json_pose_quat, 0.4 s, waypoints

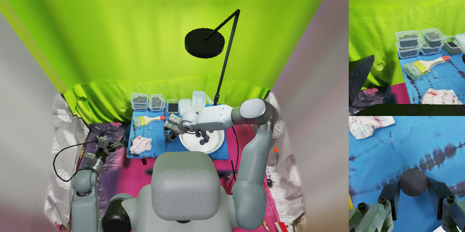R 481 54 62, 16 40 -91, 92 -38 -1, 34. L 423 327 248, 93 -26 -26, -27 -96 -1, 101. Camera -104 22 1216, 54 -1 -84, -3 -100 -1
{"right": {"position": [0.481, 0.054, 0.062], "rotation": [0.124, -0.812, -0.541, -0.179], "gripper": 0.034}, "left": {"position": [0.423, 0.327, 0.248], "rotation": [0.081, 0.786, -0.111, 0.603], "gripper": 0.101}}

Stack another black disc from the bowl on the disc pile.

{"right": {"position": [0.483, 0.056, 0.048], "rotation": [0.122, -0.812, -0.542, -0.180], "gripper": 0.026}}
